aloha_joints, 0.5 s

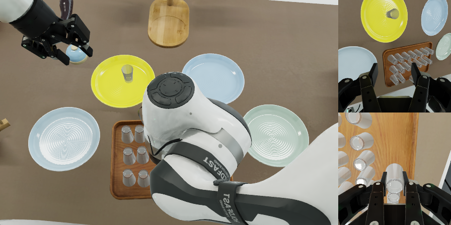R joints 29 -3 29 -136 2 133 142, 256 8 89, 1 -1 -100, -99 -11 -1, 27. L joints -32 -20 14 -134 -25 123 -7, 453 221 235, 4 -45 -89, 7 -89 46, 62. Camera -16 3 850, 49 1 -87, 6 -100 2
[-0.556, -0.349, 0.249, -2.342, -0.436, 2.143, -0.117, 0.71, 0.504, -0.057, 0.502, -2.375, 0.026, 2.329, 2.474, 0.31]

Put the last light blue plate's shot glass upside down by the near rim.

[-0.556, -0.349, 0.249, -2.342, -0.436, 2.143, -0.117, 0.71, 0.507, 0.060, 0.505, -2.361, -0.034, 2.418, 2.522, 0.00]
